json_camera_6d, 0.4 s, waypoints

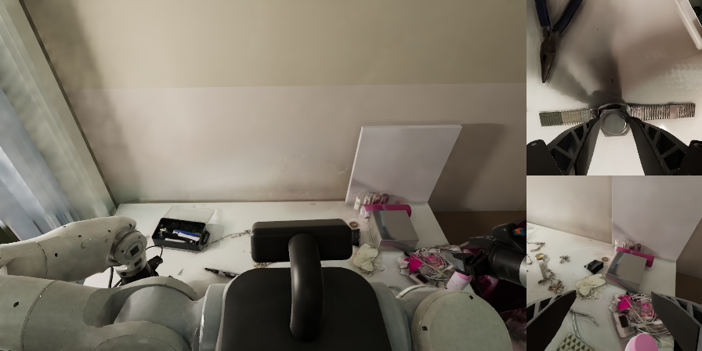R 454 169 748, -30 -7 95, 92 -27 27, 80. L -325 331 904, 0 76 65, -59 53 -61, 31. Camera 876, -1 -75 -67
{"right": {"position": [0.454, 0.169, 0.748], "rotation": [-0.237, -0.961, -0.142, 0.924, -0.268, 0.271], "gripper": 0.080}, "left": {"position": [-0.325, 0.331, 0.904], "rotation": [0.810, 0.384, -0.444, -0.587, 0.529, -0.613], "gripper": 0.031}}

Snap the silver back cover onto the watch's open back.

{"right": {"position": [0.454, 0.169, 0.748], "rotation": [-0.237, -0.961, -0.142, 0.924, -0.268, 0.271], "gripper": 0.080}, "left": {"position": [-0.325, 0.335, 0.907], "rotation": [0.810, 0.384, -0.443, -0.586, 0.529, -0.613], "gripper": 0.027}}
